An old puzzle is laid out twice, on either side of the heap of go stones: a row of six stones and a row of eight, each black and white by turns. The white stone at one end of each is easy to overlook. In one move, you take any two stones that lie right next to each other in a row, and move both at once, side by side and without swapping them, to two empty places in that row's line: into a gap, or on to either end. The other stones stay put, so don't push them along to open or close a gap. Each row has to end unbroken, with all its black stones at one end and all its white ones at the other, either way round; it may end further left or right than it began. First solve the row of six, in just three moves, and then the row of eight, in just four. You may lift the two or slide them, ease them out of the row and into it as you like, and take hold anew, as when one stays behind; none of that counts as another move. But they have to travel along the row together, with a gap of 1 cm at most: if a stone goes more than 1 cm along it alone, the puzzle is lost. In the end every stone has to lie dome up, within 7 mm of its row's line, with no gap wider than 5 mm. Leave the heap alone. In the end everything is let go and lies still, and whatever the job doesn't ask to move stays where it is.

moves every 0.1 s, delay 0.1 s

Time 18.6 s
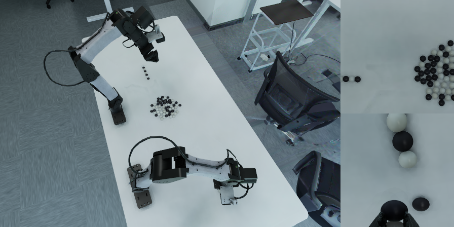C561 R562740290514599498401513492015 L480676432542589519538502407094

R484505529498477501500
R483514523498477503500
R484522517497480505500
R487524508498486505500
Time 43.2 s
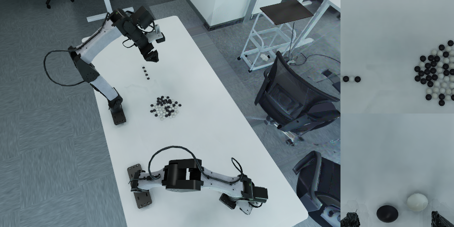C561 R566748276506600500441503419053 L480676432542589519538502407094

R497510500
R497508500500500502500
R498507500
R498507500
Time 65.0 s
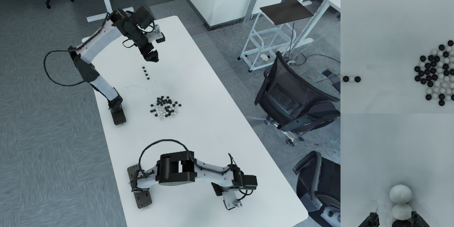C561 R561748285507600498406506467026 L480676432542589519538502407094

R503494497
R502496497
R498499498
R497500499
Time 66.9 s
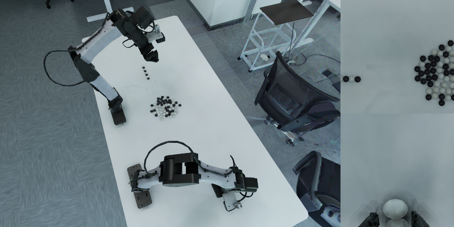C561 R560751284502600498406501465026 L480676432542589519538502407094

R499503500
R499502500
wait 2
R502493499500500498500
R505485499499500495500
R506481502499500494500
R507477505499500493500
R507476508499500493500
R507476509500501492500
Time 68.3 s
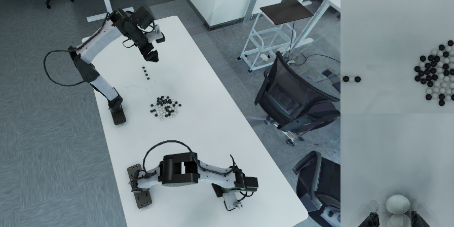C561 R560750284503600498406502465026 L480676432542589519538502407094

R503487500500501496500
R503487501499501496500
R503487501499500496500
R503487501500501496500
R503487501500501496500
R503487501499501496500
R503487501500500496500
R503489500500501496500
R501494500
hold
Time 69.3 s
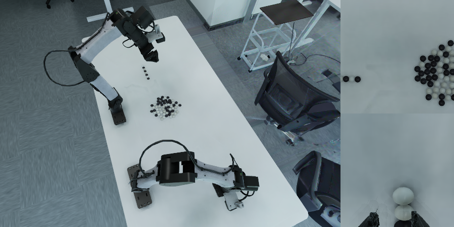C561 R562747284507600498406506465026 L480676432542589519538502407094

R498503500
R498504500
R500503500
hold
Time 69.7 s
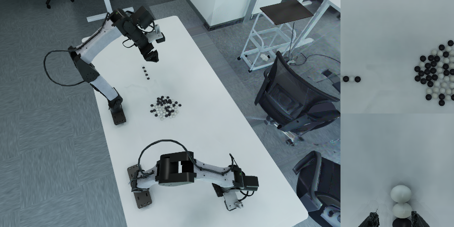C561 R561747284506600498406505466026 L480676432542589519538502407094

R502501500
R502501500
R502501500
hold
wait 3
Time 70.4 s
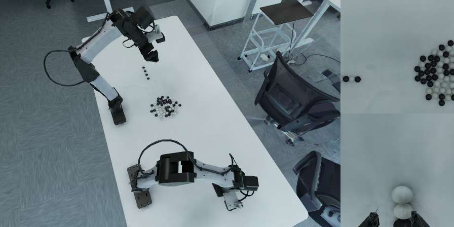C561 R561747284507600498406506466026 L480676432542589519538502407094

hold
R498505500500505502500
R497508499500511503500
R496512498500513504500
R495516498500512505500
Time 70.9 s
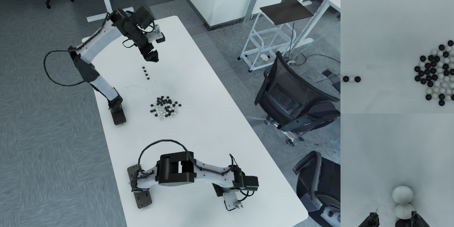C561 R562747284507600498405506471026 L480676432542589519538502407094

R494517498500508506500
R494519499500505506500
R494519499500502506500
R494517499500501506500
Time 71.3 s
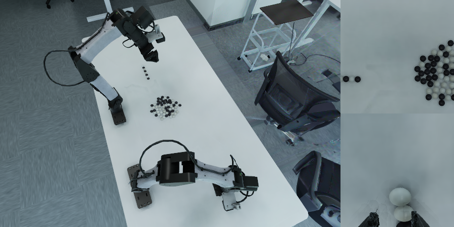C561 R561748284506600498403505478026 L480676432542589519538502407094

R495515499500501505500
R495514499500501505500
R495513499500500505500
R495513499500500505500
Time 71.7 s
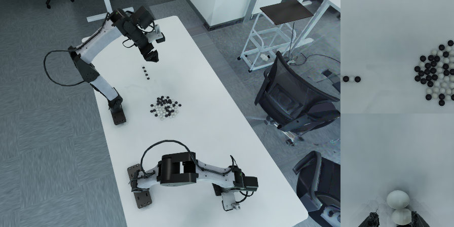C561 R561749284505600498402504479026 L480676432542589519538502407094

R495513499500500504500
R496510499500500504500
R498504499
hold
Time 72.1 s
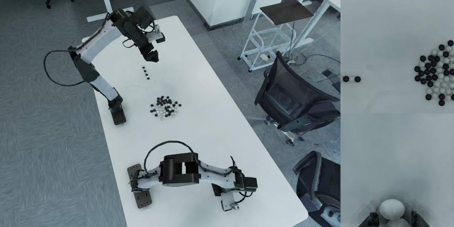C561 R560752284502600498402501479026 L480676432542589519538502407094

hold
hold
R499501499500500501485
R499501499500500501485
R499501500500500501492
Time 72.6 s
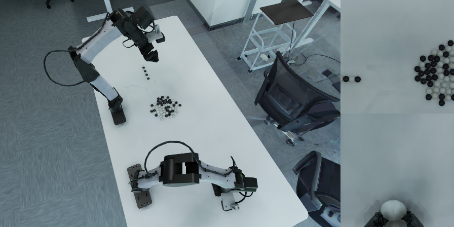C561 R560752284502600498402501479017 L480676432542589519538502407094

hold
R498501500
R498501500
R498501500500500500507
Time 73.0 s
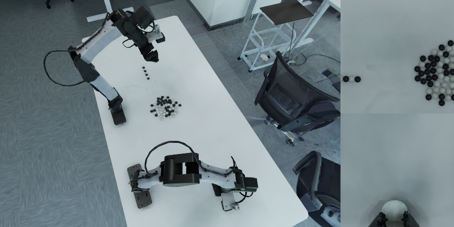C561 R560752284502600498402501479015 L480676432542589519538502407094

hold
R500494500500500499500
R502488500499500497500
R505478501499500493500
R508467502499500490500
R510461502499500488500
R511455503499500487500
R509461503499500489500
R506470503499500491500
R504477502500501493500
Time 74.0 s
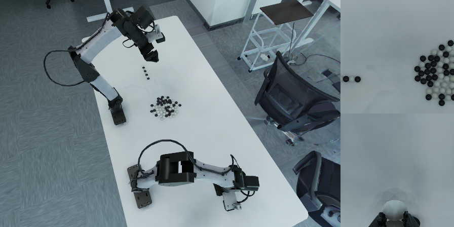C561 R562746284508600498403507479015 L480676432542589519538502407094

R504478501500501494500
R504478501500501494500
R504478502499500494500
R504480502500500494500
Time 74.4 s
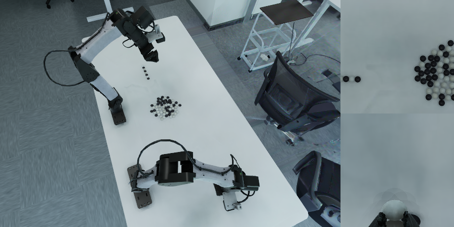C561 R562745284509600498403508479015 L480676432542589519538502407094

R503485501500500495500
R501493501
hold
R499504501
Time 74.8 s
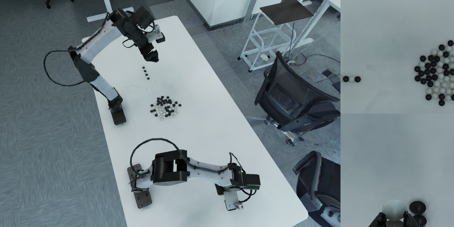C561 R564739284514599497403513480015 L480676432542589519538502407094

R499504501
R500503501
R500502501
R501501501
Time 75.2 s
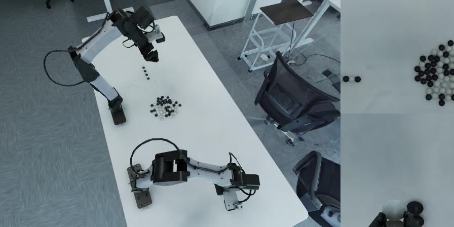C561 R563740284513599498403513480015 L480676432542589519538502407094

R501501501
R502501501
R502501501
R502501501
R499500509
R495500518500498499500
R491499529500496499500
R491496535500494497500
R493491537501493495500
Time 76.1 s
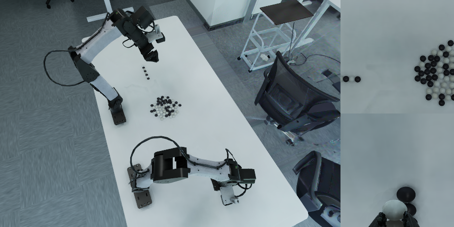C561 R559742291510599498403509476015 L480676432542589519538502407094

R493491537501493495500
R493494533501494496500
R493498531501494497500
R494506523500496500500
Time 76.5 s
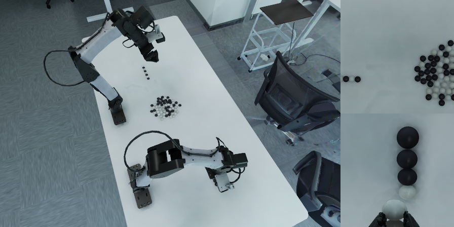C561 R555742303511599500406510467015 L480676432542589519538502407094

R495511516500498502500
R498513507499500502500
R498517502499500504500
R498516499499500504500
